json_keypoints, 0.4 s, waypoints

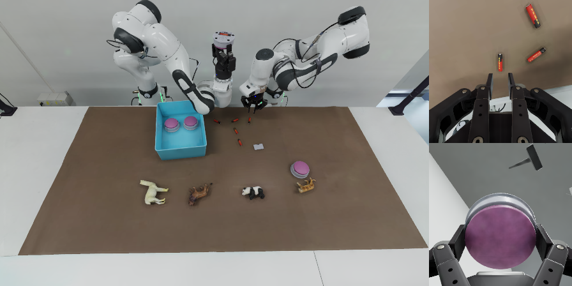R 263 36 479, 4 -6 100, 86 51 0, 79. L 272 210 102, -8 3 -100, -26 -97 0, 26. Camera 1052 -27 891, -58 3 -81, 2 100 2
{"right": {"points": [259.0, 42.8, 359.7, 220.5, 10.5, 479.4, 306.0, 60.8, 479.4]}, "left": {"points": [281.8, 207.1, 221.2, 266.2, 187.8, 101.5, 278.1, 232.5, 101.7]}}

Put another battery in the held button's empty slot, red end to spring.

{"right": {"points": [259.0, 42.8, 359.7, 237.6, 20.5, 479.4, 288.8, 50.7, 479.4]}, "left": {"points": [281.7, 207.4, 141.1, 265.3, 187.5, 21.7, 277.3, 231.9, 21.5]}}
